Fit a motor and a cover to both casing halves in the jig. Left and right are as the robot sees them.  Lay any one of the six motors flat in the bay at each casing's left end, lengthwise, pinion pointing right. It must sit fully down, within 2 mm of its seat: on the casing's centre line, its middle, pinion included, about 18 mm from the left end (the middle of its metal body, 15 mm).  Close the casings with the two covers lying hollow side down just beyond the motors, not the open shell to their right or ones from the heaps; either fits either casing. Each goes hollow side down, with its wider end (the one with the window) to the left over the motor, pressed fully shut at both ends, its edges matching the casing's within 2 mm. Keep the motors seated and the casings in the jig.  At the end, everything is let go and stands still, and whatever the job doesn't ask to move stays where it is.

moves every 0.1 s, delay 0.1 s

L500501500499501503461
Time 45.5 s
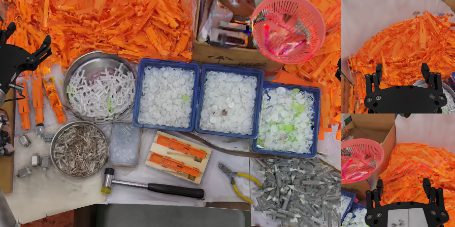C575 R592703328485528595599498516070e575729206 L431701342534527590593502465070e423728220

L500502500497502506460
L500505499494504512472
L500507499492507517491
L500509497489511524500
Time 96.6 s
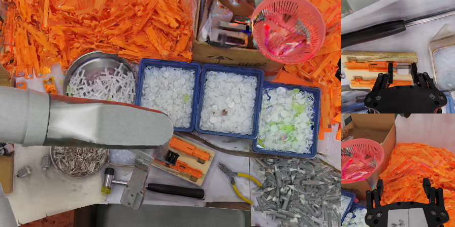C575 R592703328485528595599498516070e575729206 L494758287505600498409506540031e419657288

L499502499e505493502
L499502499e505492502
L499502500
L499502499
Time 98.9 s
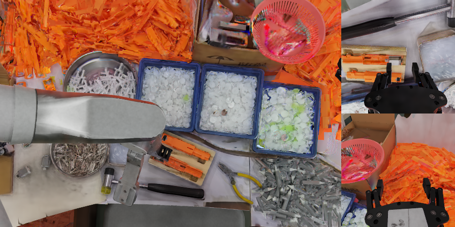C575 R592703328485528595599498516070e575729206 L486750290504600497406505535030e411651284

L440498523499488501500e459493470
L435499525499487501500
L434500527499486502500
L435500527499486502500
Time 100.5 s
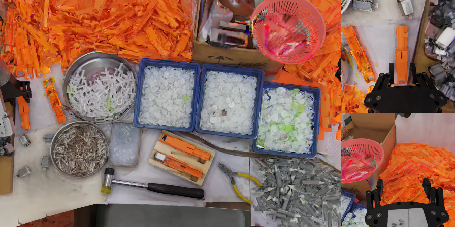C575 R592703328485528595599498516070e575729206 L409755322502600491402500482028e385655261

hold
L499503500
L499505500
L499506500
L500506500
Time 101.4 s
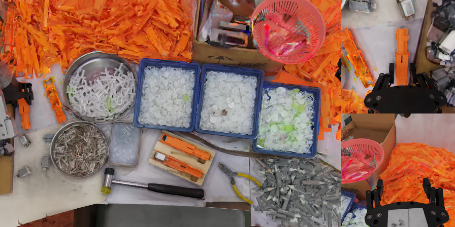C575 R592703328485528595599498516070e575729206 L409759322502600491402500482028e386656262

L499505500
L499504500
L500502500501500500483
L500501501501500500483
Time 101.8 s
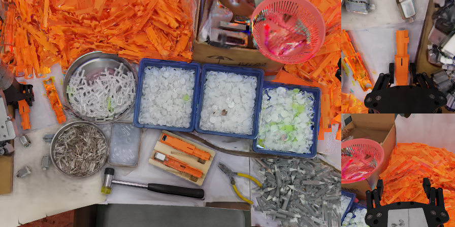C575 R592703328485528595599498516070e575729206 L409761322501600492402500482022e386657262

L500500500500500500489
L499500500500500500493
L499500500500500500494
L499500500500500500494
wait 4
L500493500
L500485500
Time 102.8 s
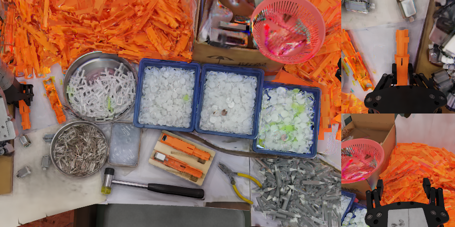C575 R592703328485528595599498516070e575729206 L409760322502600492402500482018e385656262

L505474498500498500490
L510469496500497500490
L523472493501494500504
L534478489501491500500
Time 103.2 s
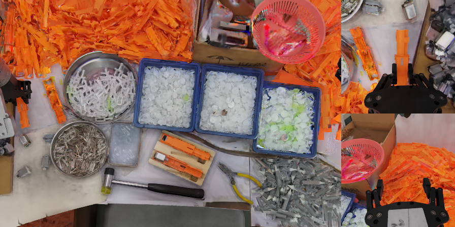C575 R592703328485528595599498516070e575729206 L413749320502600492403500476018e384653259

L548489482500488500500
L556496478500486500500
L561500475499486500500
L562500475499485500500
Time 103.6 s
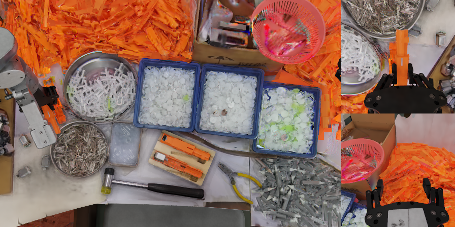C575 R592703328485528595599498516070e575729206 L434747312504600493411500454018e385650260

L563500475499485500500
L563500474499486500500
L563500474499486500500
L563500474499486500500
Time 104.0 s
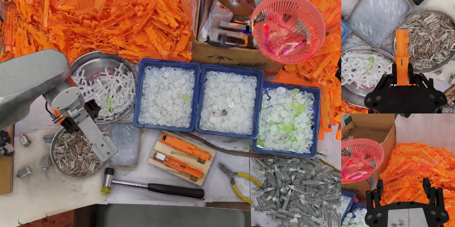C575 R592703328485528595599498516070e575729206 L458747302506600494426500433018e392650269

L563500474500486500500e533500533
L563500474500486500500e537505534
L561503474499486501500
L562507473499486500500
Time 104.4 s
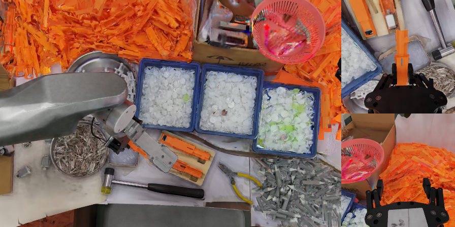C575 R592703328485528595599498516070e575729206 L482747292506600496445500417018e406653281

L554511476499488499500
L546514479499490499500
L531512485499494500500
L521510488498497500500
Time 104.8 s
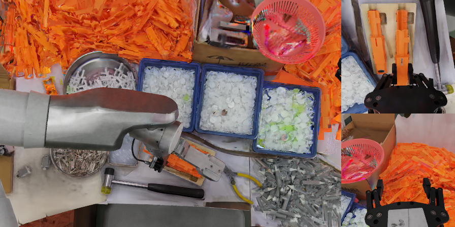C575 R592703328485528595599498516070e575729206 L500751284507600497458500409018e419663288

L509505495499498500490
L503502496
L501500498500500500504
L501500498
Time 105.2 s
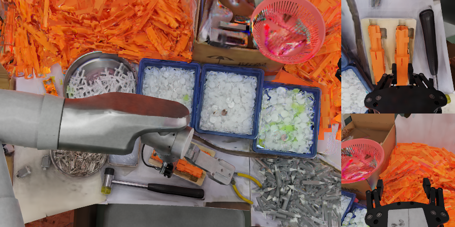C575 R592703328485528595599498516070e575729206 L502753284507600497460500408018e422667289

L501499498499501500490
L501499498
L500500499500500500504
hold
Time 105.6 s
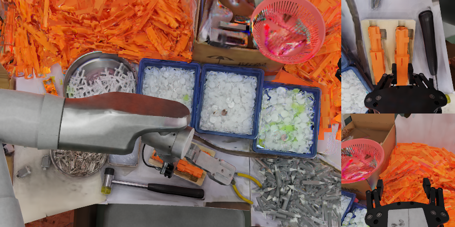C575 R592703328485528595599498516070e575729206 L503753283507600496459500409018e422667289

L500500499500500500490
hold
L500500500500500500504
L501502499
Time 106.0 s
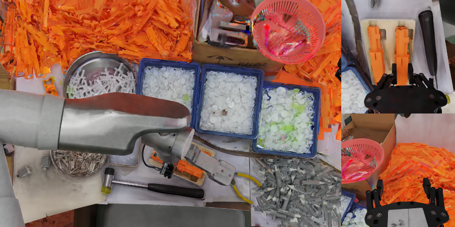C575 R592703328485528595599498516070e575729206 L502753283507600496459500409018e422667289

L502505499500501500490
L501506500
L500506501500500500504
L500506501
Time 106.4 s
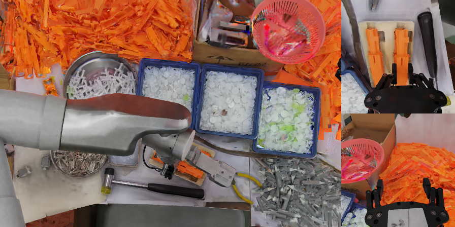C575 R592703328485528595599498516070e575729206 L503754283508600496459499409018e423667289

L500506501501500500490e503494502
L500504501e504491503
L499503502500500501504
L500503501
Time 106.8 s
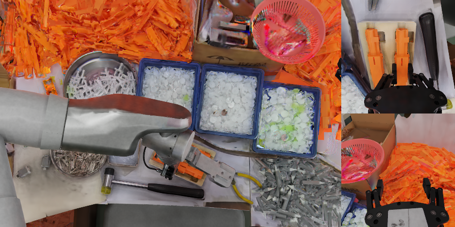C575 R592703328485528595599498516070e575729206 L503756283508600496459500409018e424666289

L499504501500500500490
L499505501
L499505501500500500504e503493502
L499504501e504491502
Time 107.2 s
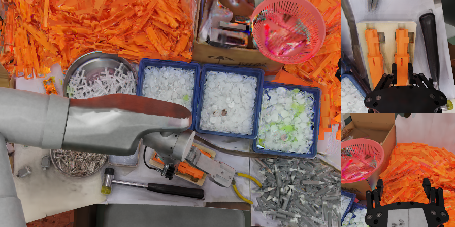C575 R592703328485528595599498516070e575729206 L503757283508600495459499409018e424665290

L499502502501500501490
L499502501
L499502501501500500504
L499502501
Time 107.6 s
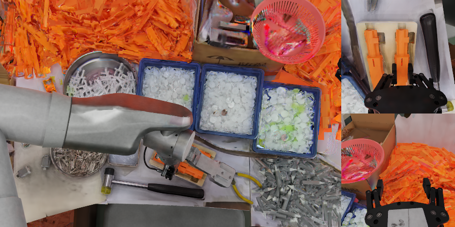C575 R592703328485528595599498516070e575729206 L503757283508600496459500409018e425664290

L499502501500500500490
L499502501
L499502501500500500504
L499502501
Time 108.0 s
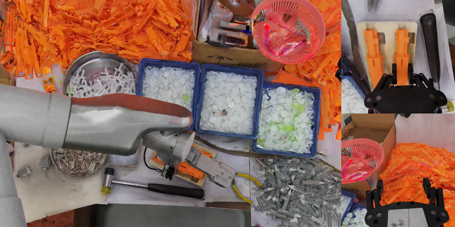C575 R592703328485528595599498516070e575729206 L503757283508600496459500409018e425664290

L499502501500500501490
L498500501500500501514
L498499501500500500513
L499499501500500500510
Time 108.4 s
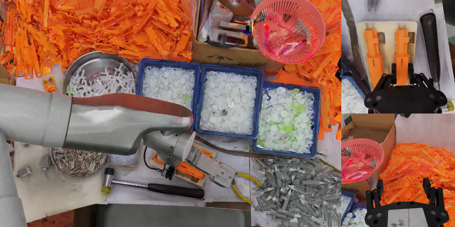C575 R592703328485528595599498516070e575729206 L503757283508600496459499409028e425664290

hold
hold
hold
L499495500
L500489500
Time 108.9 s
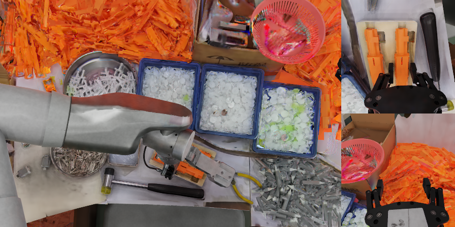C575 R592703328485528595599498516070e575729206 L503756283507600496459499409030e425662290

L500479501
L500472502
L501472502e499473499
L501475502e501472499
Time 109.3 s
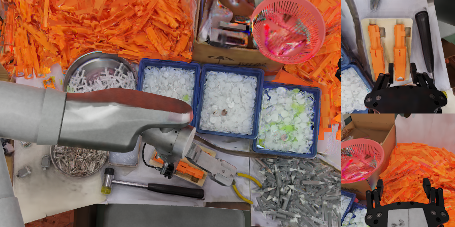C575 R592703328485528595599498516070e575729206 L503747282508600495459498409030e424657290

L500483504
L500489502
L500495499
L500498500e501494500
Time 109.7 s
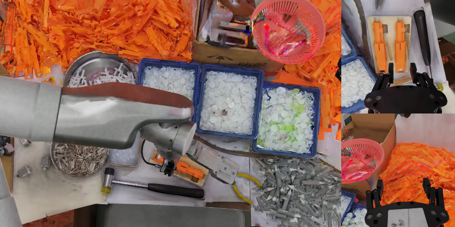C575 R592703328485528595599498516070e575729206 L503742283507600496459499409030e424651290

Le502495500
hold
hold
hold
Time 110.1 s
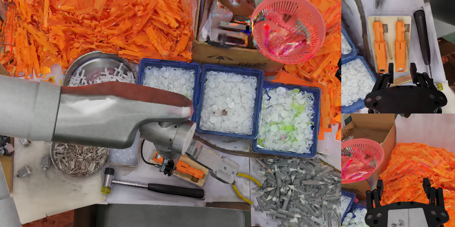C575 R592703328485528595599498516070e575729206 L503742283507600496459499409030e424649289

hold
hold
hold
hold
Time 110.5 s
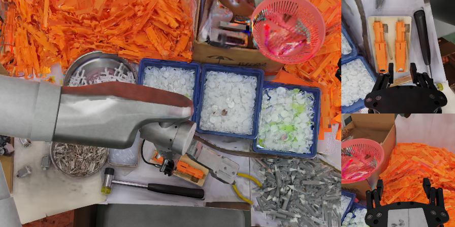C575 R592703328485528595599498516070e575729206 L503742283508600496459499409030e424649289

hold
hold
hold
hold
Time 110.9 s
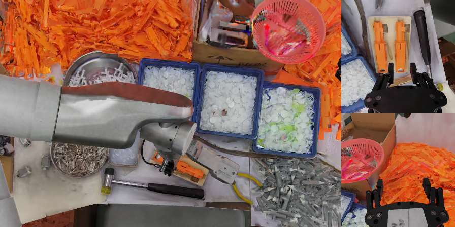C575 R592703328485528595599498516070e575729206 L503742283508600496459499409030e424649290

hold
hold
hold
hold
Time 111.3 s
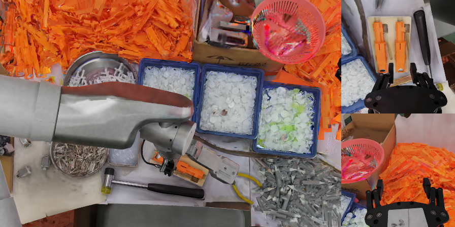C575 R592703328485528595599498516070e575729206 L503742283508600496459499409030e424649290

done
